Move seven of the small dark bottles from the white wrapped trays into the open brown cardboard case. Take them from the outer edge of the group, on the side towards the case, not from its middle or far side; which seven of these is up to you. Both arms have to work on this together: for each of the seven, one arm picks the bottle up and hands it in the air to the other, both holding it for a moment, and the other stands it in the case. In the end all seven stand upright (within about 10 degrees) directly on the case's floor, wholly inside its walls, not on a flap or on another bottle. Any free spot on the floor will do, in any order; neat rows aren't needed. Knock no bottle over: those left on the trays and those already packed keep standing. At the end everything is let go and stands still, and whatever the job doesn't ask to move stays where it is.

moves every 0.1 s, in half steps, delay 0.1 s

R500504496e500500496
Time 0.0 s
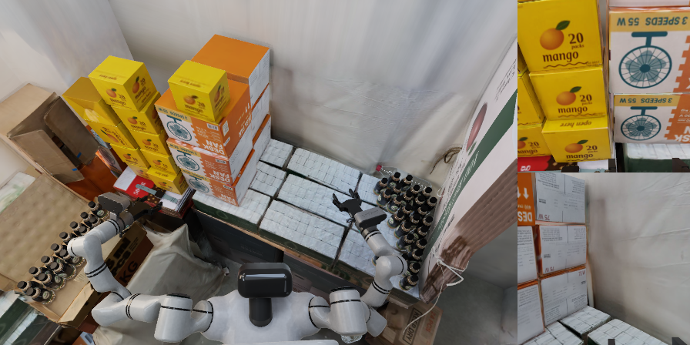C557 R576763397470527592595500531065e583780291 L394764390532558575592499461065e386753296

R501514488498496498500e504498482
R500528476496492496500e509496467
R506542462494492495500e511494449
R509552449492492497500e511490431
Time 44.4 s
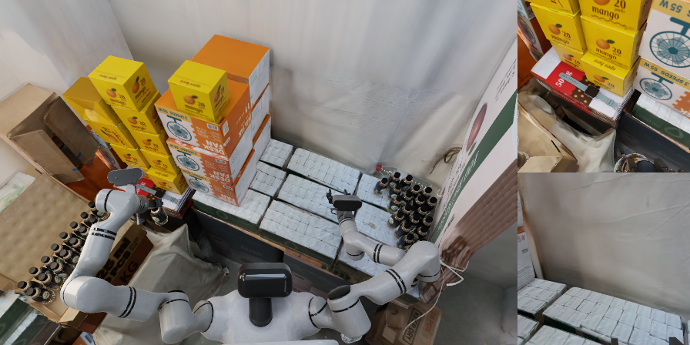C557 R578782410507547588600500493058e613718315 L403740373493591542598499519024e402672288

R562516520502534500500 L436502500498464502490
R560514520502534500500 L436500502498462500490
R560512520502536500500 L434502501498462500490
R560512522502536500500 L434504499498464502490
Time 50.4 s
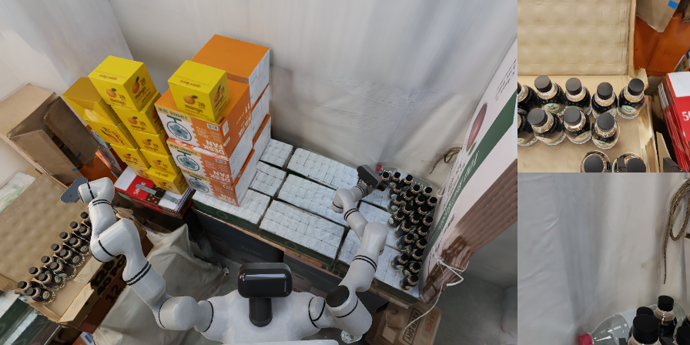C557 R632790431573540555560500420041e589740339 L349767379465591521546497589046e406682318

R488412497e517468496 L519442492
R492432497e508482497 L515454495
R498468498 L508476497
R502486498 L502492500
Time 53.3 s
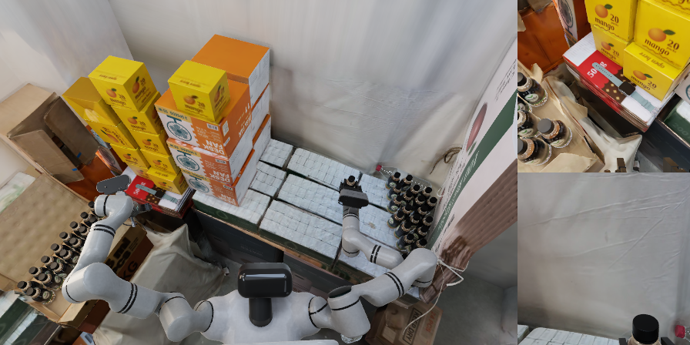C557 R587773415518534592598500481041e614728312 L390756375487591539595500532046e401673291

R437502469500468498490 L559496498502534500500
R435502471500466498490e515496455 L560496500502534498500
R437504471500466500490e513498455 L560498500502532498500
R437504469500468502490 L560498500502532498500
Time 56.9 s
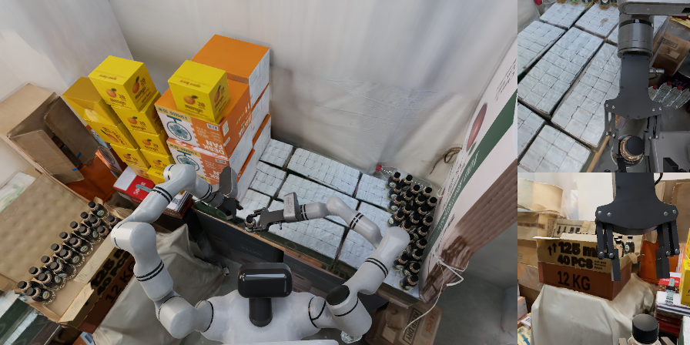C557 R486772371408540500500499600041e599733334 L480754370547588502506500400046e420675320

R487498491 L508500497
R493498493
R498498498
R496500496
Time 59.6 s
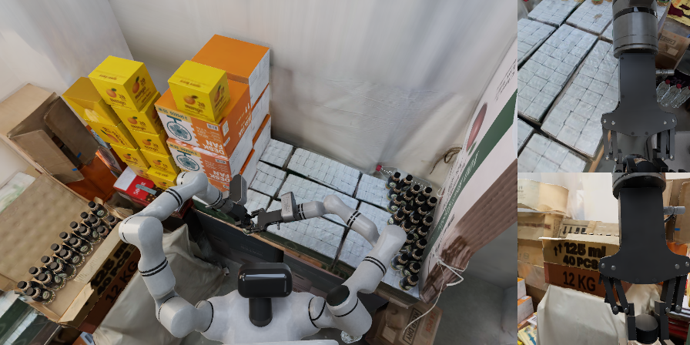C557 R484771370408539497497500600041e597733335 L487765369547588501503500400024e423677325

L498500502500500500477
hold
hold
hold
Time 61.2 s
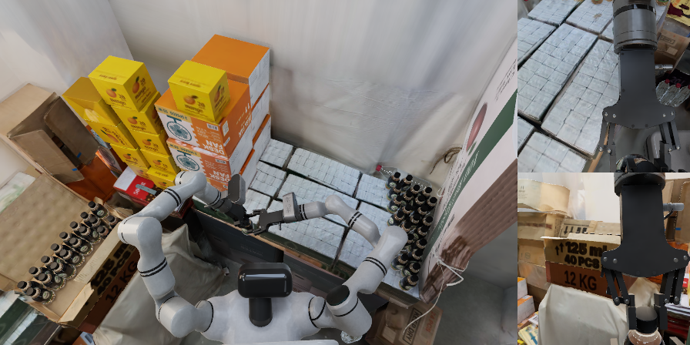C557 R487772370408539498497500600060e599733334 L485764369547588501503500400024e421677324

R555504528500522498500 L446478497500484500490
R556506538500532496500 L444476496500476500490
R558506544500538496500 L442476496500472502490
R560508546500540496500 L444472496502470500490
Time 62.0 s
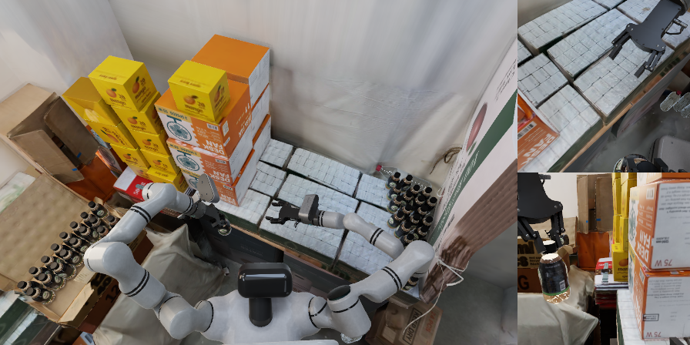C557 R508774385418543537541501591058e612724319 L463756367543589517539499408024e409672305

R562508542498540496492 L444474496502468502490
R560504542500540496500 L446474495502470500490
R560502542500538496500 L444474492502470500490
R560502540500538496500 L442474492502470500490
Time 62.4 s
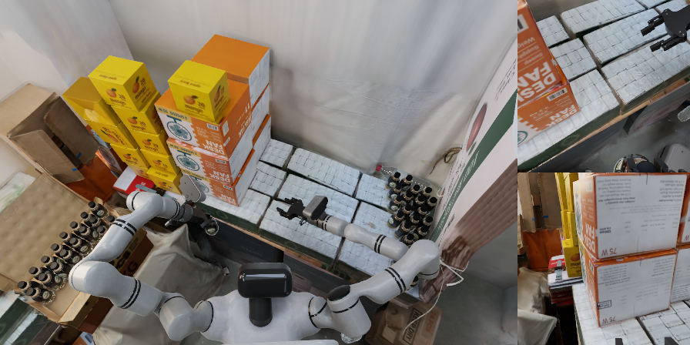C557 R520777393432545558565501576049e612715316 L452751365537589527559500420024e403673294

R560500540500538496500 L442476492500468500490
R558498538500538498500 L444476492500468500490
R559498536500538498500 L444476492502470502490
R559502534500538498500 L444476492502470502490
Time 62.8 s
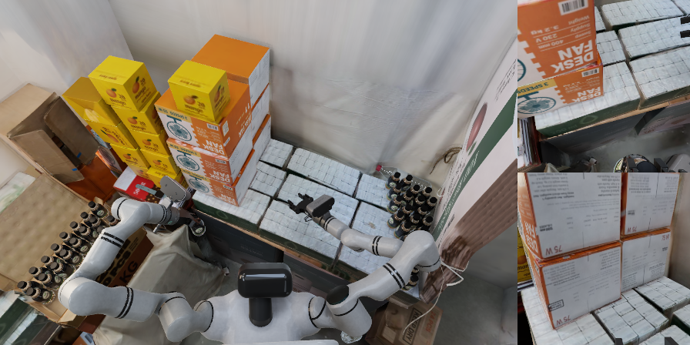C557 R533778400452548573584501555049e609707319 L440746363529589534577499436024e398676286

R561502532500540500500 L444478492500470500490
R559506528500538500500 L442478492500468500490
R558508524498538500500e498534518 L441482492500468502490
R560510524498538500500e498542518 L442488492502470502490
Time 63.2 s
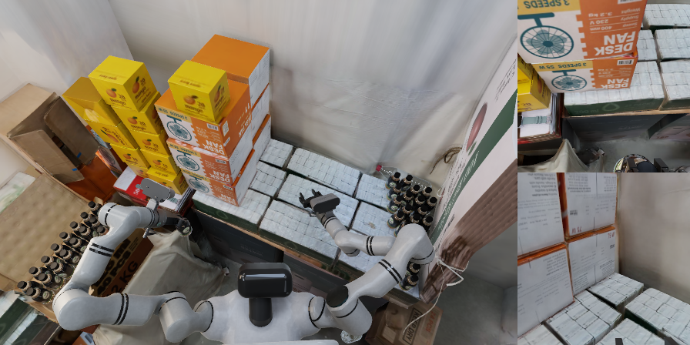C557 R546779407474548584596499530049e606707324 L429742362520590539590499455024e395679281

R564518519498540504500 L441494492502468500490
R564512519500540502500 L439498490500468500490
R562506518500538500500 L439500492500468500490
R561508516500538500500 L439500492500468500490
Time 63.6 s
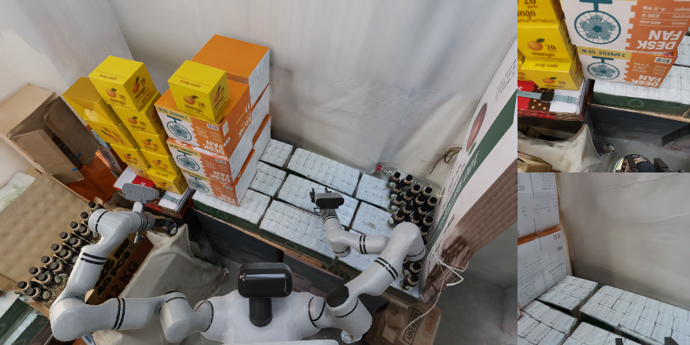C557 R559781411499548588600500501049e604714328 L417741360510590543597500477024e392682277

R563508512500538502500e484538522 L437500490500468502490
R561508510500538502500e484540520 L437500490498468502490
R568514505500540500500 L437500490498468500490
R566512503500538500500 L437500490500466500490
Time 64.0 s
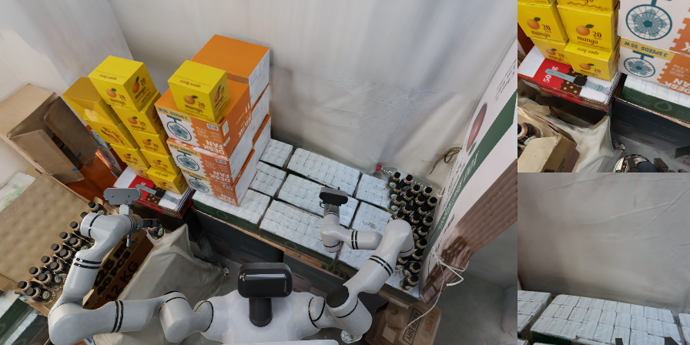C557 R573783414523548585596500474049e600720333 L404741358500590543600500500024e391684275

R562508498502538500500 L437502490500466500490
R565508497502538498500 L437500490500468500490
R561510492502538498500 L437502488498468500490
R563508490502538500500 L437502488498468500490
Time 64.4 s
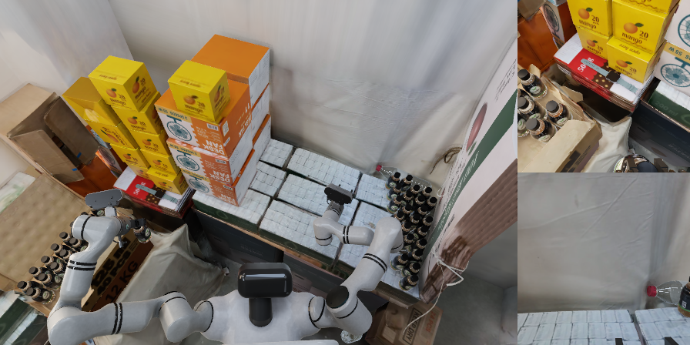C557 R588784413546547576585500448049e596725337 L392741356490590542597499524024e391685274

R562508484502538500500 L437502488498466502490
R562508480502538498500e481532510 L437502488498466502490
R559510478500538498500e481532510 L437502488498468500490
R561512472500538498500 L437502488498468500490
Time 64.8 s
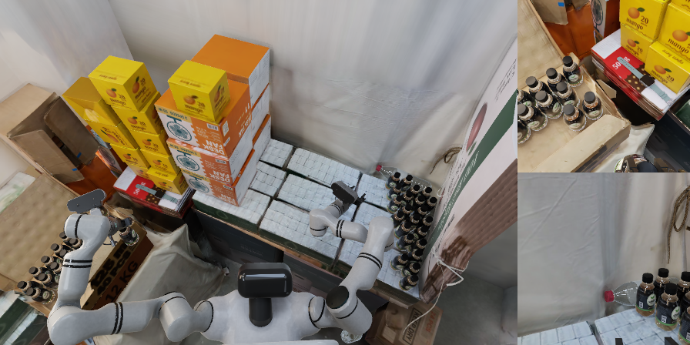C557 R601786410565545561568500427049e592730340 L379741354481591538589499546024e391684274

R560508468502538498500 L437502488498468500490
R556506467502538498500 L439500490498468502490
R554508463502540498500 L439500490500466502490
R552508461502540496500 L439500490500468500490
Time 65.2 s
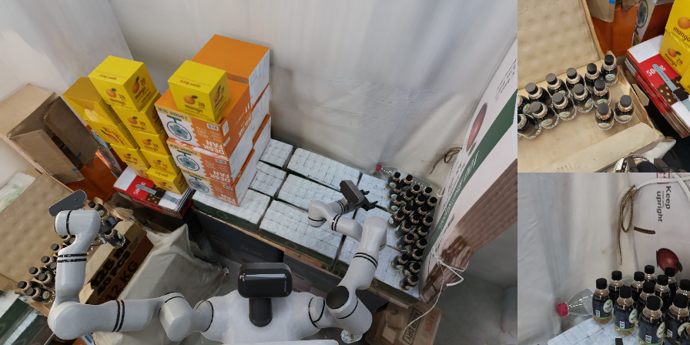C557 R614787404581543541545500411049e588734342 L367741352473591531575499566024e393682276

R544508460500536496500 L441502488498470500490
R536506465500530498500 L451502491500474500490
R527504473500524498500 L462500494500480500490
R523502476500518498500 L468500495500484498490
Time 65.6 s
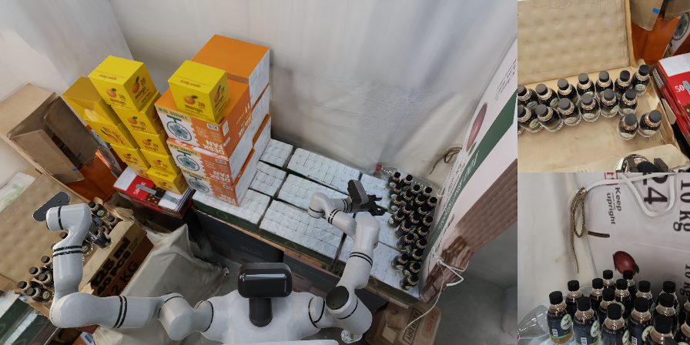C557 R623789396589541520522500402049e583737343 L356741350468591526561499580024e394680279

R516502480500516500500 L474500495500486498490
R516502484500514500500 L478502496500488500490
R509502487500510500500 L482502496500490500490
R507502489500508500500 L484500496500492500490
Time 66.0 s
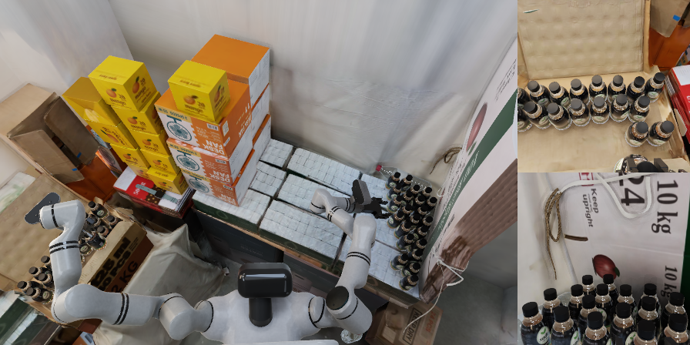C557 R627789392591540510511500401049e581738344 L351741349467592523553498585024e395678282

R507500493500506500500 L486500497
R507500493500508500500 L488502499500494500490
R507502491502508500500 L486502497500492500490
R505502492502506500500 L486500497500492500490
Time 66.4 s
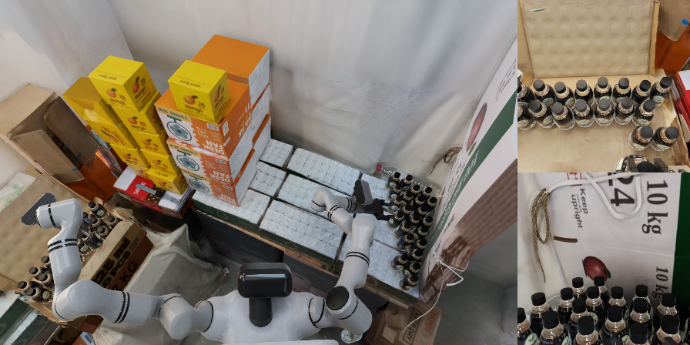C557 R629789390592539505506500400049e580739345 L349741348466592522549497587024e396678283

R503502494 L492500497
hold
hold
hold
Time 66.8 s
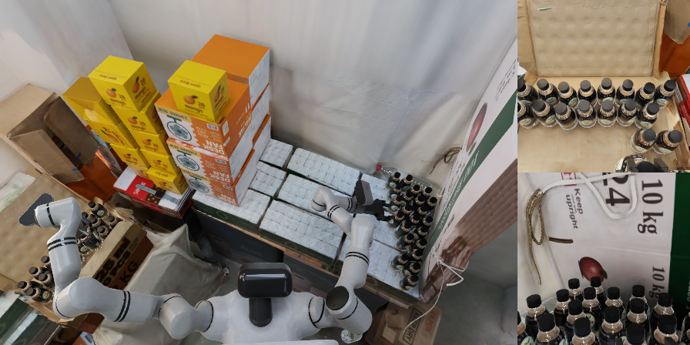C557 R630789389592539504504500400049e580739345 L348741348466592521547497588024e397677284

R502502500 L490506503
R506504501 L481510508
R512510501 L468518517
R516514500 L457526524
R518516500 L456538522
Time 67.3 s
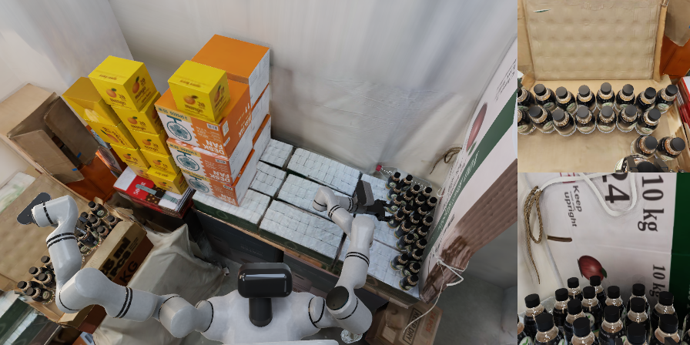C557 R631791389592540504504501400049e580740344 L343744351466592522547497588024e398676289

R520518500 L462550516
R520518500 L473560509
R520518500 L479566506
R520516502 L488570501
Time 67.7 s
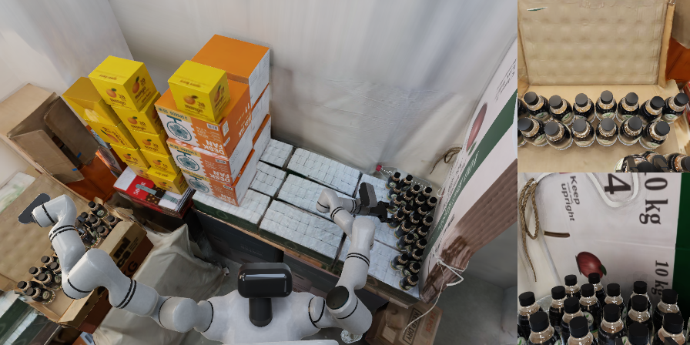C557 R635794389592540503504501400049e581741343 L337754355466591522547497588024e398677297

R520516502 L492570499
R518516500 L496570498
R518518500498500498500 L496570498
R518518500 L496568496
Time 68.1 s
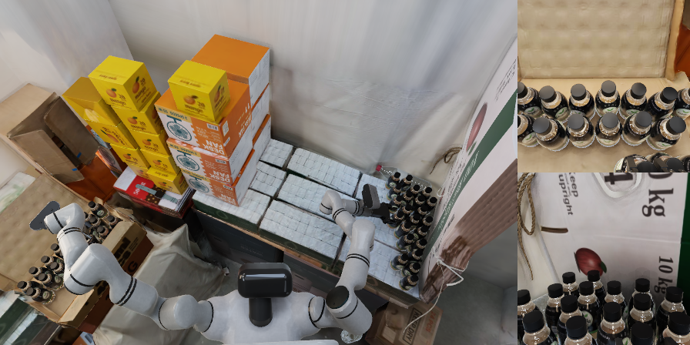C557 R639798389592540503503500400049e581743343 L336768355466592521547497588024e397679300

R516518502 L498566496
R514512501 L500548498
R510506501 L500532500
R506502501500500500460 L498514500502502502523
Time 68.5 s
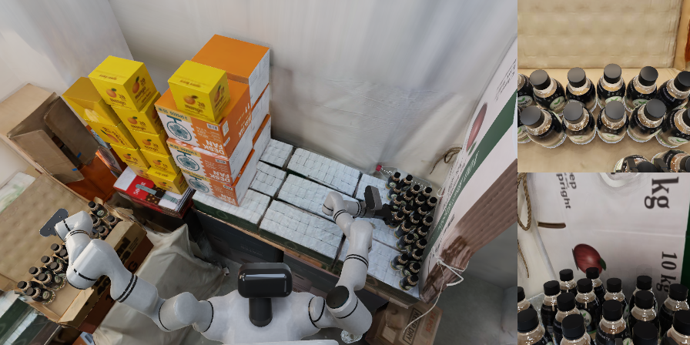C557 R642801389592539503503500400049e580745342 L336779355466592521547497588024e396681303

R502500500500500500460 L500506498500502500523
R500500500500500500465 L502504496500500498519
R500500500500500500466 L498500500500498500505
R500500500500500500466
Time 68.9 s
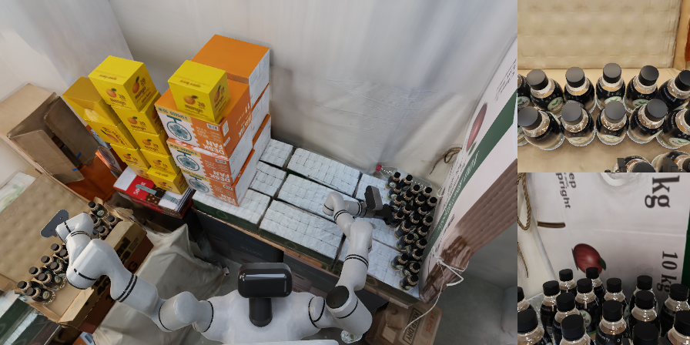C557 R642801389592539503503500400035e580745342 L335780355466591522547497588045e396682303

R500500500500500500467
hold
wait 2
R500478502 L500484498
R500458502 L500468500
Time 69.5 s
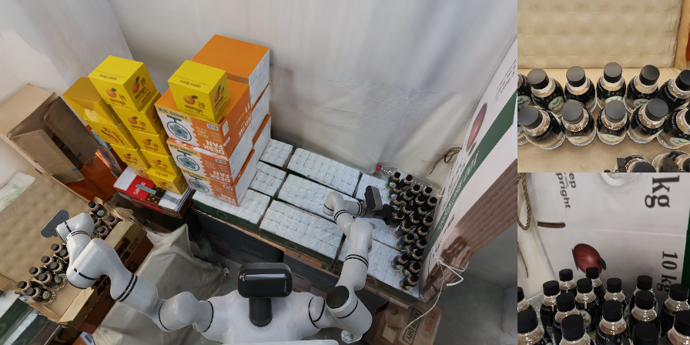C557 R642801389592540503503500400035e581744342 L335780355466592521547497588046e396681303

R502422502 L502444500
R500400500 L506430497
R492390501 L513424495
R486392501 L521426492
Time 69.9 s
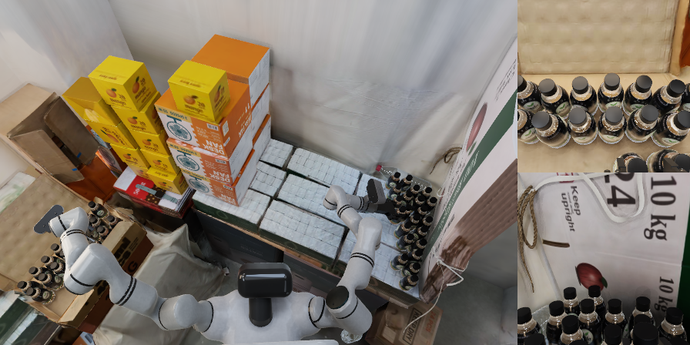C557 R640787390592540503504499400035e585736343 L336769354466592521547498588046e397679299

R482416502 L519440494
R486434501e502474502 L515456495
R492466499 L508476499
R500484500 L502492502
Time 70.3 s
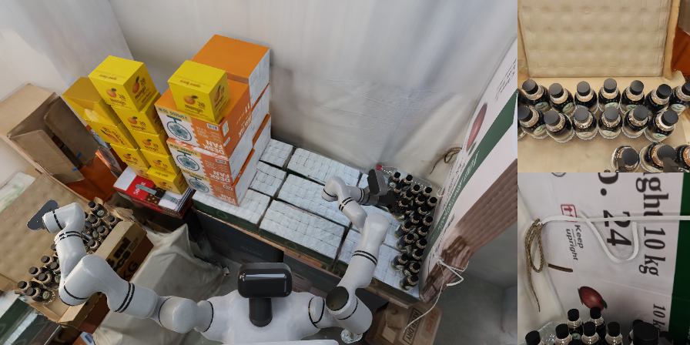C557 R637772390592540503503500400035e587729343 L340759352465591521547498588046e398677293

R502496500
hold
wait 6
R493500505500496500490 L508500501500504500500
R485500511500490498490 L516498502500508500500
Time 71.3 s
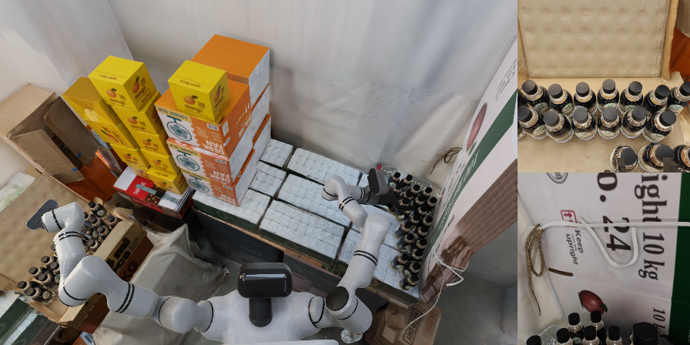C557 R637771390592539503504500400035e587728343 L340758353466591521547497588046e398677292

R470500521500480498490 L532498505500516502500
R459500526500474498490 L544498506498524502500
R448498533500468498490 L553496509500528502500
R444500535500464496490 L556496508500530502500
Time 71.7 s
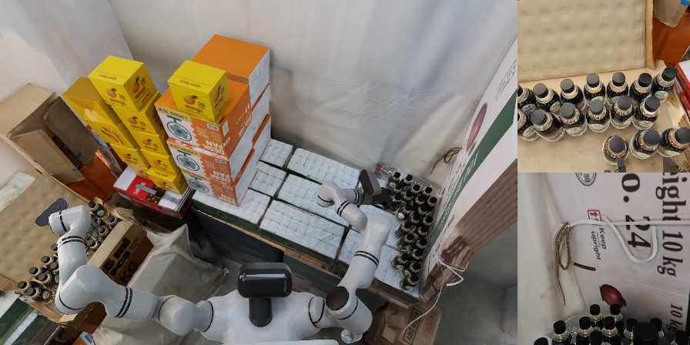C557 R629771395590539518519501402035e589728342 L347758354468591525559499581046e397677287

R442500534500464496490 L558496506500532502500
R442500532500464498490 L558496506500530502500
R440500532500464498490 L558496508502530500500
R441500530500464498490 L558496508502530500500
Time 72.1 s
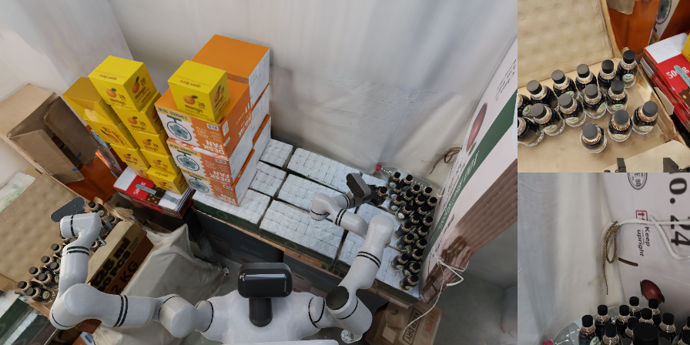C557 R617770403583537541544500410035e591728341 L359758355473591531575500566046e395679279

R437502530500462498490e509486495 L558498506502530500500
R437500528502462498490 L559498508502530500500
R435498528502462498490 L558498508500530500500
R435500526502464498490 L558498508500530500500
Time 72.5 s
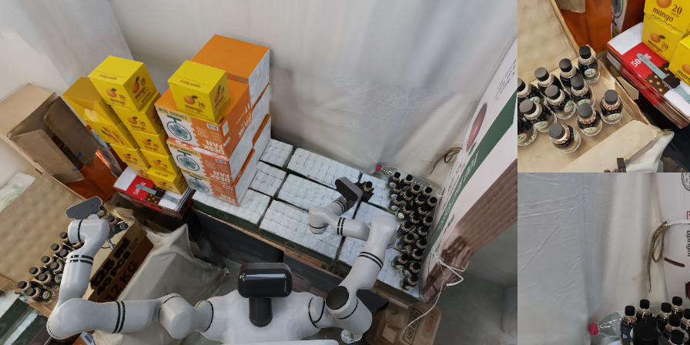C557 R603770409569535563567500426035e593725340 L371757357480591537588500547046e393682274

R434502521500464498490 L560498506502530500500
R432502519500462498490 L560498506502530500500
R432500517500464500490 L560498506502530498500
R434500515500464500490 L559498508500530498500
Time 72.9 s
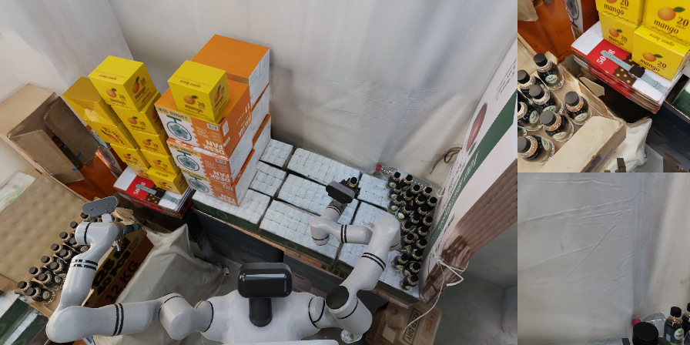C557 R589770414551534579584500446035e595724338 L383757358488590541596501526046e392684272

R431500511502462500490 L559496508500530500500
R433502507500464498490 L562498506500530500500
R431502505500464498490 L562498506502532500500
R429500503500462500490e527500475 L559498508502532500500
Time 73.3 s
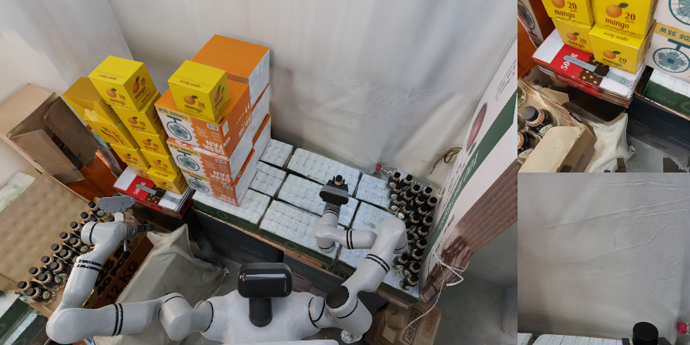C557 R574770416528533590595500470035e599722335 L396757360498590543600500504046e392684273

R430502499500462500490e529500471 L561498508502530498500
R432502497500464502490 L562498506500530498500
R430502493500464500490 L560498506500530500500
R433500489500464500490 L559498508500530500500
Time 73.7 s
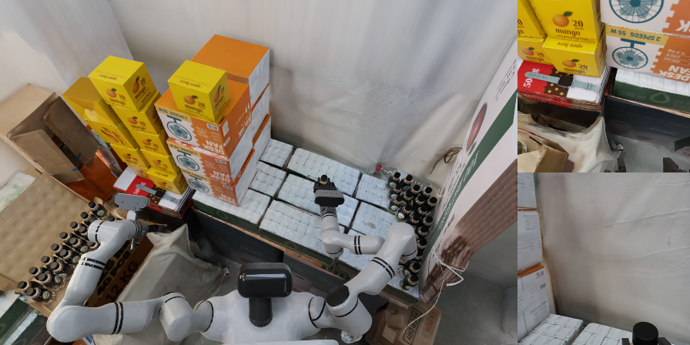C557 R559770416503532595600500497035e604720330 L408756361508590543598500482046e392684274

R431502485498462500490 L562500506500530500500
R433502483498462500490 L561498508500530500500
R434502481500464500490e519496472 L562498506500532500500
R436502477500464498490e519502474 L559498508500530498500
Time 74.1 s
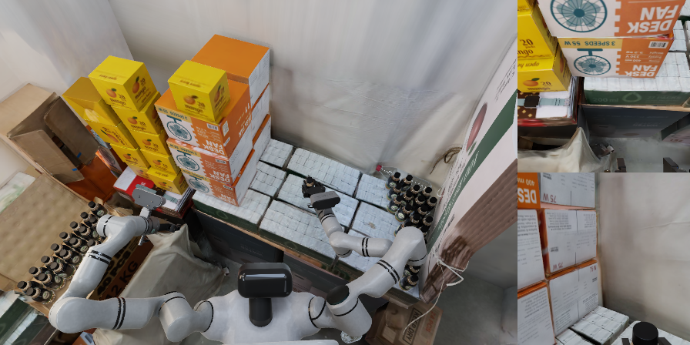C557 R544769413477533592597500524035e607717325 L420756363517590540592500460046e393681279

R434502473498464500490 L560500506500530498500
R438502474498464500490 L560500506500530500500
R437502471498464500490 L560498506500530500500
R439502468498464498490 L559498508500528500500
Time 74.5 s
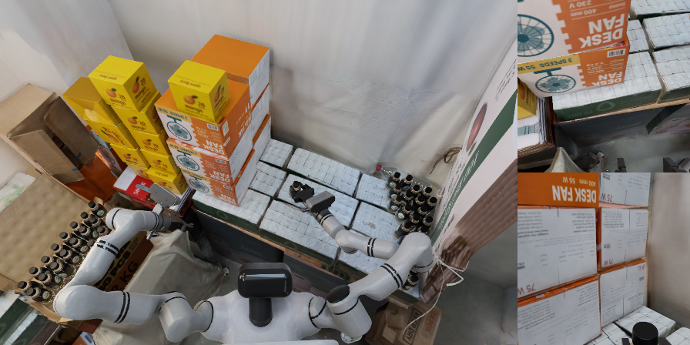C557 R531769408454533582587500549035e610717320 L433755364527589536580500440046e397677284

R437502464498462500490 L558500506500528498500
R440502462498462500490 L558502504500530498500
R442506458496464498490 L558502506500528500500
R440506456496464500490 L560500506498530500500
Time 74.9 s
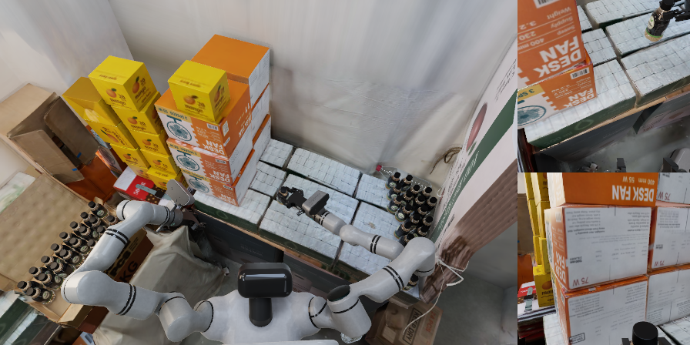C557 R518769401434534567571499570035e612719318 L445755366535589530565501424046e401673291

R440504454496464500490 L560500504498530500500
R441506452496462500490 L558504502498528500500
R441500450498462500490 L558504502498530500500
R441500450496462500490 L556502504498530500500
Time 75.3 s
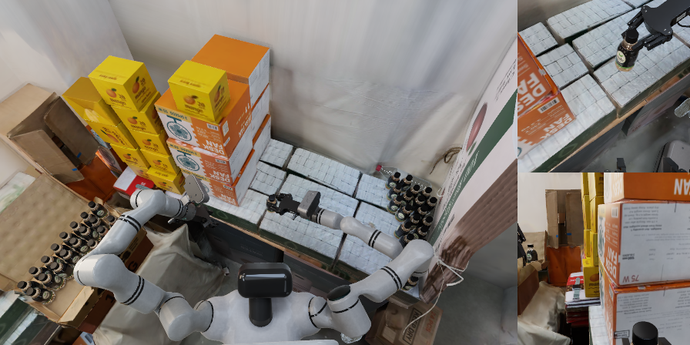C557 R506769392419536547550498587035e611725320 L457754367541589522547501411046e407671300

R441500446496462500490 L556504502498530500500
R441496446498462502490 L558504502498530500500
R445496446496464502490 L554504501498528500500
R452496453496470500490e472504535 L546504501498524500500
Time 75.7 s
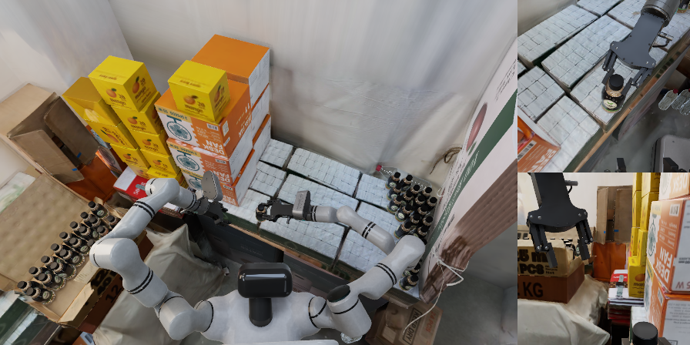C557 R496770382411538524525499597035e607729326 L469754369545588513526501403046e413671309

R462494462498476500490 L534504499498518500500
R471498467498480500490 L528502499498516502500
R475498471498484502490 L524502498498514502500e526502521
R479498474498486502490 L522502498498510500500
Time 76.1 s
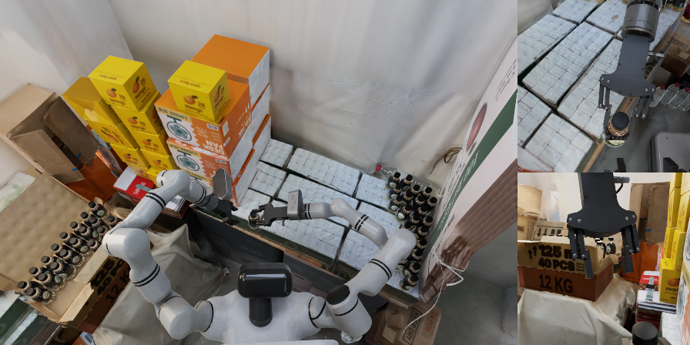C557 R490769376408539509510499600035e602730331 L476754369546588507513501401046e418672316

R482498478498488502490 L516502498498508500500
R486498482498490500490 L514500499500508500500
R487498485498492500490 L508502499
R487498485498492502490 L508502499500506500500
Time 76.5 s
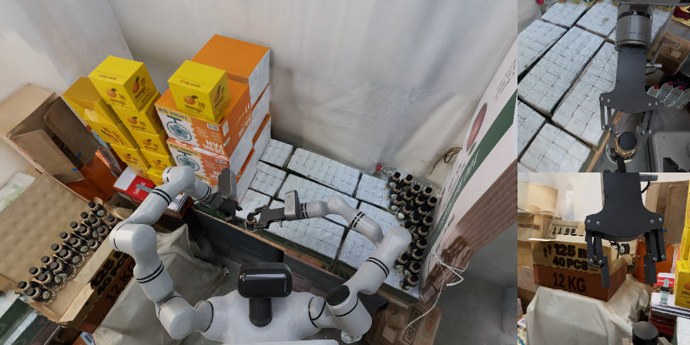C557 R487769373408540503502499600035e600731333 L480754369547588504507501400046e421673318

R487498485498492502490 L510500499500506500500
R485498484496492502490 L512500499498506500500
R489496487 L508500499
R495498491
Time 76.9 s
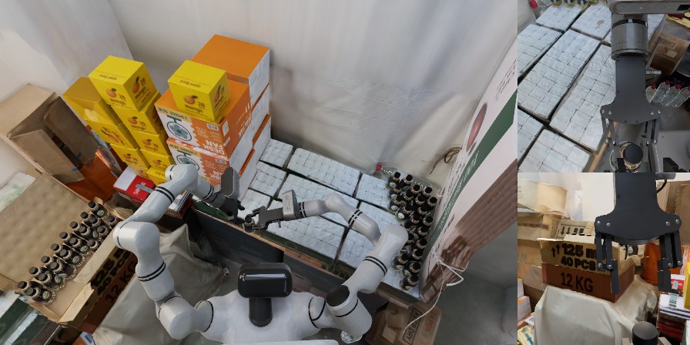C557 R485769371408540498498499600035e598731335 L482754370547588502503501400046e422673320

R497498494
R497498494
R496498496
R496498496
R498498496
hold
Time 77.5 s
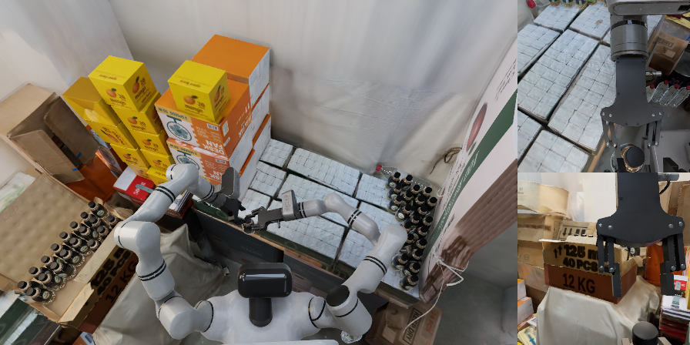C557 R485769370408539497497500600035e597731335 L482754369547588501503500400046e423674320

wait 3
L504512500
L510522499
L514528499
L514526501
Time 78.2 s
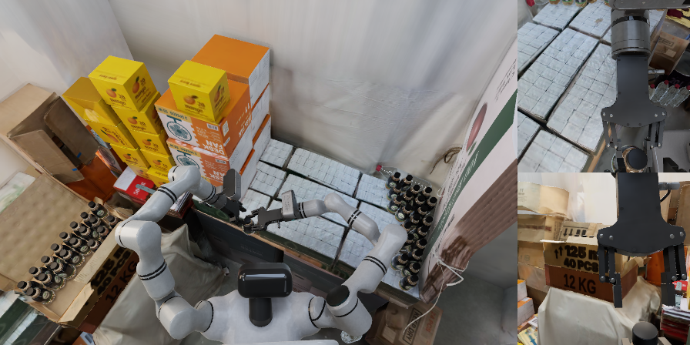C557 R485769370408539497497500600035e597731335 L483757369547588501503500400046e423674321

L510522501
L508518501
L506510501
L506510501
